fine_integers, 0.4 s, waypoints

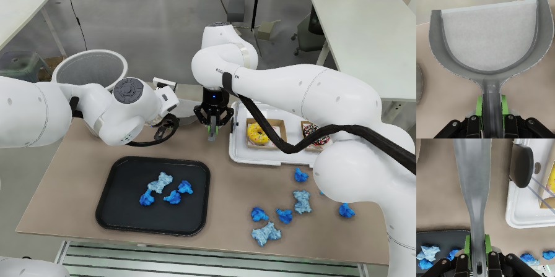R 533 31 105, -30 1 -95, -3 -100 0, 21. L 556 201 90, 46 -6 -89, -14 -99 0, 27. Camera -65 -3 823, 62 5 -79, 8 -100 0
53285,3122,10507,-31008,537,4802,2094,55552,20108,9038,30124,-2170,7432,2693

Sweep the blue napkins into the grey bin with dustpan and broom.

47394,3441,11411,-30983,575,4855,0,51374,24623,10366,29346,-5940,6930,42
